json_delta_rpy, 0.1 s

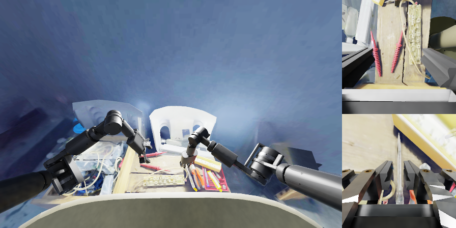R 492 -116 20, 9 1 -100, 22 -97 1, 21. L 478 126 194, 1 -34 -94, -100 -1 -1, 78. Base. Camera 115 -2 818, 78 -1 -63, -1 -100 0

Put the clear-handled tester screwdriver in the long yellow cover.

{}
